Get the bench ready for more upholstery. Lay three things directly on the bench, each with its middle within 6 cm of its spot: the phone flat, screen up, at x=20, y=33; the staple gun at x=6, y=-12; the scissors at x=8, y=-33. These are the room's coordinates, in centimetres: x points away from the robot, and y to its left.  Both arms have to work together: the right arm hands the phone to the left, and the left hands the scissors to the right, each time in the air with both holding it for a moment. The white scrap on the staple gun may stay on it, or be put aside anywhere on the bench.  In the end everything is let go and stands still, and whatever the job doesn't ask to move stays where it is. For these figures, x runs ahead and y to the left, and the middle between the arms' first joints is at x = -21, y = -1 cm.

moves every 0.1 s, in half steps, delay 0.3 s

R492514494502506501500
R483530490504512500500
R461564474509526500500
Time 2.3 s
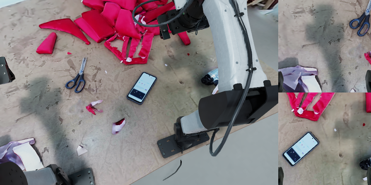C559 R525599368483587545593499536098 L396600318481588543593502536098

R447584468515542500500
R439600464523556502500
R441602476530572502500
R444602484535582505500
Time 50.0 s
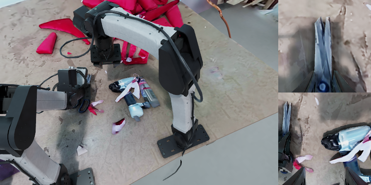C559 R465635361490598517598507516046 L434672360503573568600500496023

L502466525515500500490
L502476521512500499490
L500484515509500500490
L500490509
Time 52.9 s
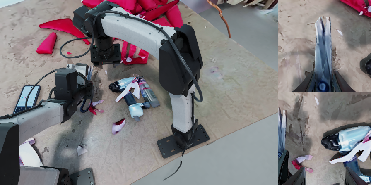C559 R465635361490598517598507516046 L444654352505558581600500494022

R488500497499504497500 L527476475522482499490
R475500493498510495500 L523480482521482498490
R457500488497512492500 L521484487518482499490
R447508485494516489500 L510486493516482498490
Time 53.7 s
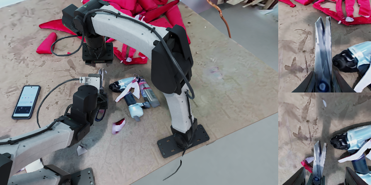C559 R457633360492598518599506510046 L457649345502544590600500498023

R501514494496506489500 L490508498499492502490
R502516496497504492500 L491510496499492502490
R502518496497502492500 L491512496499494502490
R499516497497502492500 L493512497
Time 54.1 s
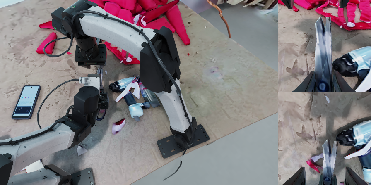C559 R455633359496599516600503505046 L456648345500542591600500500023

R499518497497502492500 L494510499
R497514497496500494500 L496506500
R499510497 L498504499
hold
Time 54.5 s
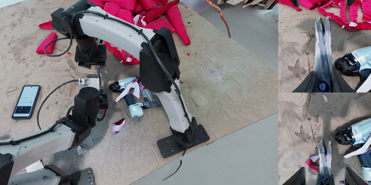C559 R455634359498599516600502504046 L455649345497542591600501503023

hold
hold
hold
hold
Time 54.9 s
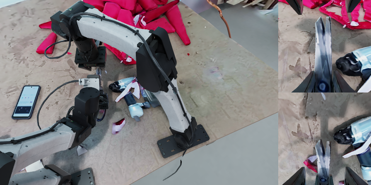C559 R455636358500599515600500504046 L455649345497542591600501503023

hold
R496522500499502502500
R493544501
R493566501498504504500
R495574502500504504500
R491548505501504507500
R490518509504504511500
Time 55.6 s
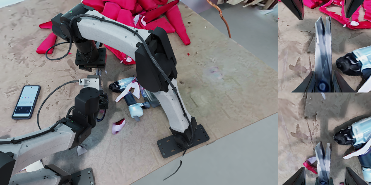C559 R455641358502599513600498503046 L455649345497542591600501503023

R488496508504502511500
R496496505503502508500
R499496502502502505500
R502496501
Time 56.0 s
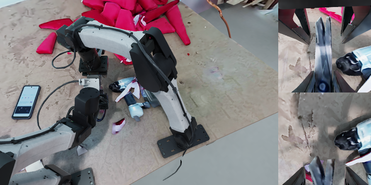C559 R455648359501599514600498503046 L455649345497542591600501503023

R503496499
R503496499
R503492499
R500488500
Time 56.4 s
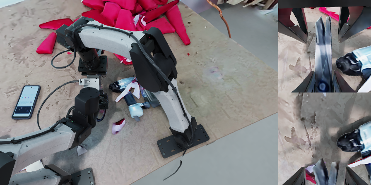C559 R454648359501599514600499503046 L455649345497542591600501503023

R499488502
R500492500
hold
R501504498
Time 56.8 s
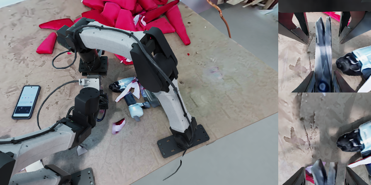C559 R455647359499599515600500502046 L455649345497542591600501503023

R501504498
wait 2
R501506498
R501508498
R500508500
R497502501
R497500501499500502460
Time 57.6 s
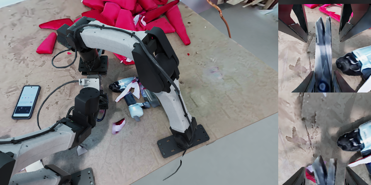C559 R455648358500599514600500502046 L455649345497542591600501503023

R497500501499500502460
R497500501500500500474
R498500499500500500478
R498500499500500500478
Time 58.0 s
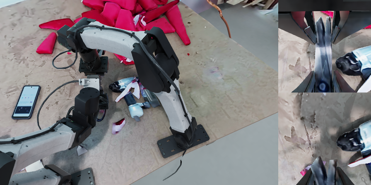C559 R455648358500599514600500502023 L455649345497542591600501503023

R499500502500500500478
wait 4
L500500500500500500525
L500500500500500500525
L500500500500500500521
hold
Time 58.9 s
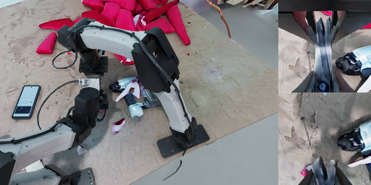C559 R455648358500599514600500502023 L455649345497542591600501503025

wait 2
L501490494
L501480487
L494456473498496499500
L487434461496494500500
L460430456486484498516
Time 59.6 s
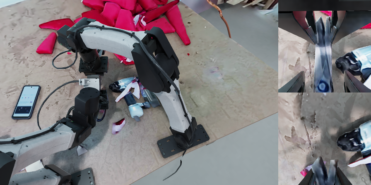C559 R455648358499599514600500502023 L455649344497542591600501503046

L436438456477474498516
L409464453461466498525
L387486450452458499517
L384496446448458499523
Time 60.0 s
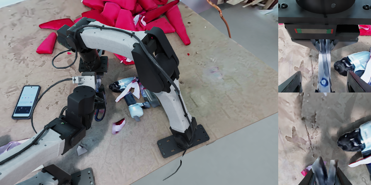C559 R455648358499599514600501502023 L452634339494542590600497508066

L394498442450462495515
L423500446459474495513
L447506452465482495506
L477512463473492497500
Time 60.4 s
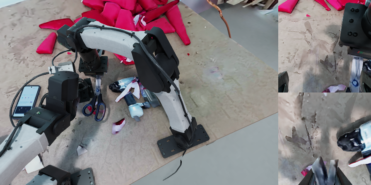C559 R455648358499599515600501502023 L436629336477556579596498529093

L492512474482496496500
L497506483488498497500
L497500488495498498500
L497496492
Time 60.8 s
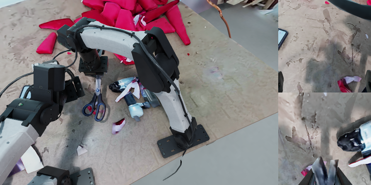C559 R455648358499599515600501502023 L429629332472566570593501536098

L496494494
L498494495
L499494497
L499496497
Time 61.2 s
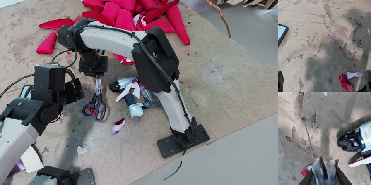C559 R455648358499599514600500502023 L429630331473568568593501536098

hold
hold
hold
hold
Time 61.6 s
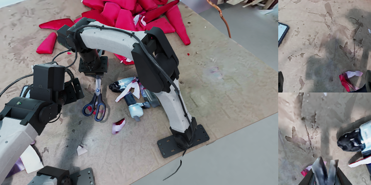C559 R455648358499599514600500502023 L429630330472568568593501537098

R507498503497502501490
R515494505
R534488513493508501490
R555482520488514501490
R576476525486516502490
R588468524486516502490
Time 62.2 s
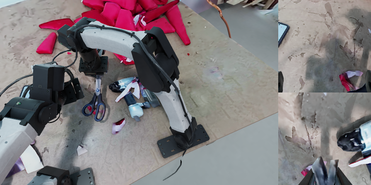C559 R456648360499599512600501499023 L429629330472568568593501537098

R600468522486512502490
R607470521488510503490
R615480523488506503490
R618488524488504503490
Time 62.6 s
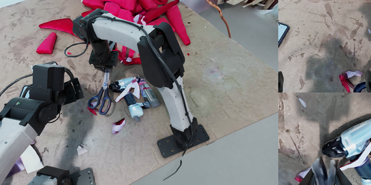C559 R467647366500600506599501489023 L429629330472568568593501537098

R618490524489502504490
R614490524489500504490
R612490524489500504490
R612490524491500505490
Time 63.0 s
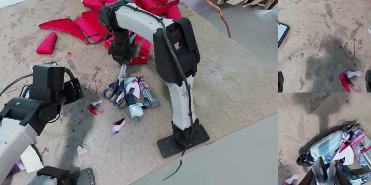C559 R486646374500600501598500480023 L429629330472568568593501537098

R613492522489500504490
R611494521490498502490
R605502520490498502490
R597510523489498504490
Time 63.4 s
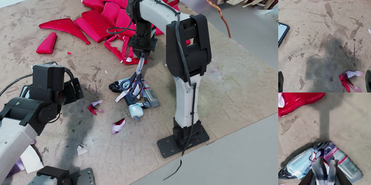C559 R507646383498600497596501473023 L429629330472568568593501537098

R588530524488498503490
R582544521488496503490
R577552519488496503490
R572554525492496503490
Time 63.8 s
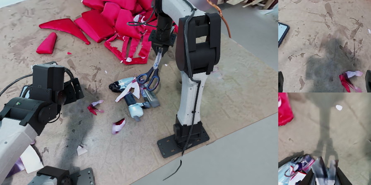C559 R523647388497600494595501469023 L429629330472568568593501537098

R564556528497496503490
R558558528498496504490
R545560522
R534562517
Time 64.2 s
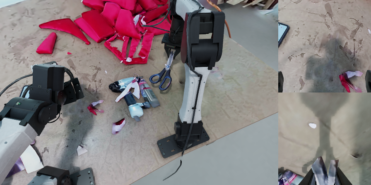C559 R537658392497599487594499467023 L429629330472568568593501537098

R520558509
R513558501
R505554494
R506548492
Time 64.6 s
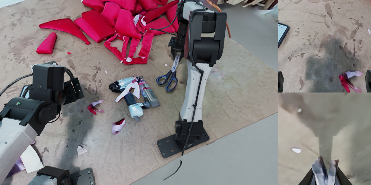C559 R542665396496599488595500468023 L429629330472568568593501537098

R504538491
R505528489
R503520488
R503516484
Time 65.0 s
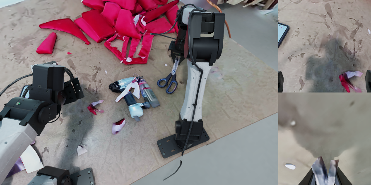C559 R542672397496599489595500469023 L429629330472568568593501537098

R504514482
R504514482493500501490
R504514482493500501490
R503510484
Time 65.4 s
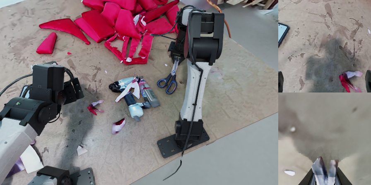C559 R542673397496599490595501469023 L429629330472568568593501537098

R500506489
R499502493
hold
hold
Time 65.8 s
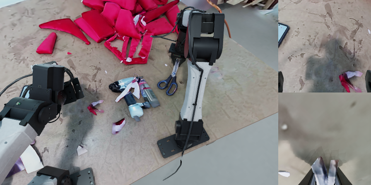C559 R543674396496599488595500469023 L429629330472568568593501537098

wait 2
R498500499500500500524
R498500499500500500524
R498500499500500500520
hold
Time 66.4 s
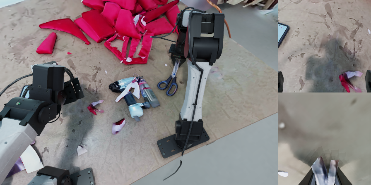C559 R543674395496599487595500469024 L429629330472568568593501537098

hold
hold
R500484500
R500468500
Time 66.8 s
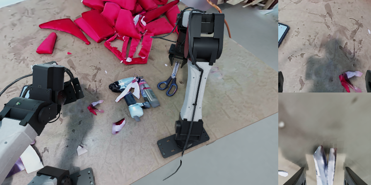C559 R543674394495599486595500469045 L429629330472568568593501537098

R503426499510500498513
R504384500522500495513
R509338500545500487535
R514310493561500481529
R516340489556500481527
R515382500548502482512
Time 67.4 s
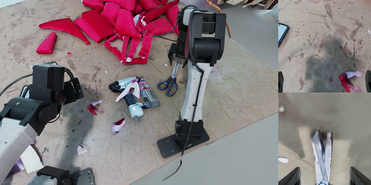C559 R543664393496600491595501469071 L429629330472568568593501537098

R510444511528502486506
R507482514516502489500
R505490518512502492500
R505488518511502494500
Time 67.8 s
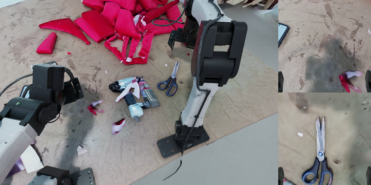C559 R544643389502599514595502470097 L429629330472568568593501537098

R503484519513502495500
R503484519511502494500
R502484516511502496500
R501486512508502497500
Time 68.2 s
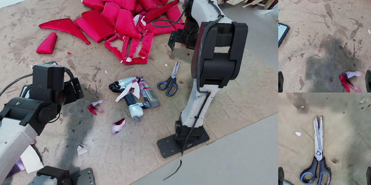C559 R545644389503599514595501469097 L429629330472568568593501537098

R503486508507502499500
R502488505
R501490503
R499494502
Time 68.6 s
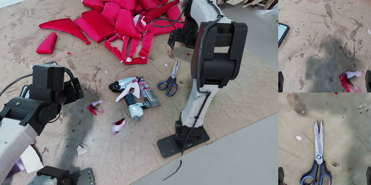C559 R545643391505598517595500469097 L429629330472568568593501537098

hold
hold
hold
hold
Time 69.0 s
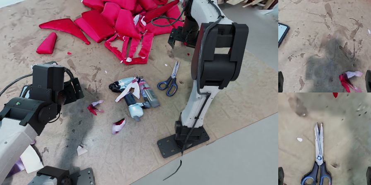C559 R545642391505598519595501468097 L429629330472568568593501537098

hold
hold
hold
hold
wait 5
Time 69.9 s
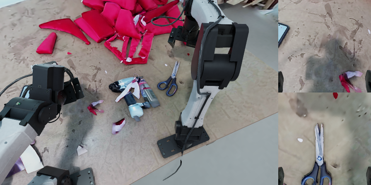C559 R545641391505598519595501468097 L429629330472568568593501537098

done
